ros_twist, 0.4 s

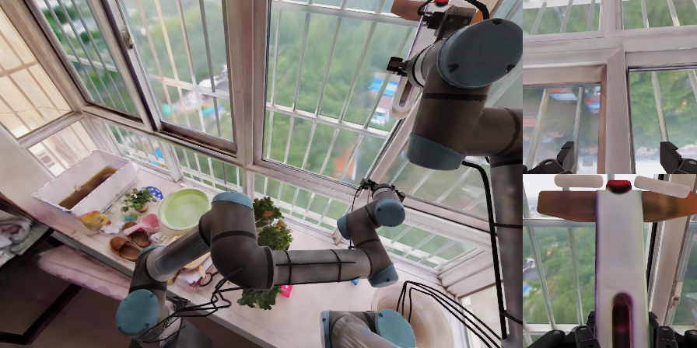R 455 -319 1213, 86 -31 -42, -34 -94 0, 51. L 479 -440 763, 79 -36 -50, 42 91 0, 88. Camera -112 27 1431, 67 2 -74, 6 -100 3

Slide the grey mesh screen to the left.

right_twist: {linear: {x: 0.000, y: 0.000, z: 0.000}, angular: {x: 0.00, y: 0.00, z: 0.00}}
right_gripper: {position: 0.011}
left_twist: {linear: {x: 0.057, y: -0.018, z: 0.001}, angular: {x: 0.00, y: -0.01, z: 0.00}}
left_gripper: {position: 0.063}
